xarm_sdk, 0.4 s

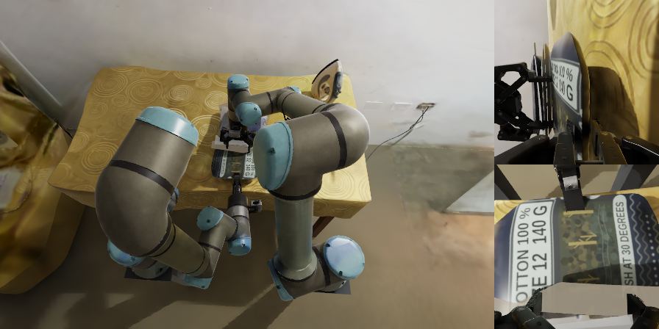R 442 31 60, -26 2 -96, 8 100 -1, 87. L 320 29 45, 95 11 -30, -31 1 -95, 21. Camera -145 -45 974, 49 3 -87, 6 -100 0
right.set_servo_cartesian([442.1, 31.0, 60.5, -179.7, -15.4, 175.2])
right.set_gripper_position(844)
left.set_servo_cartesian([319.8, 28.7, 45.0, -107.6, 2.5, -83.9])
left.set_gripper_position(205)

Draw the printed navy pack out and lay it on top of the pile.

right.set_servo_cartesian([442.1, 31.3, 60.7, -179.7, -15.3, 175.2])
right.set_gripper_position(850)
left.set_servo_cartesian([292.9, 27.2, 45.3, -107.7, 2.4, -83.9])
left.set_gripper_position(2)
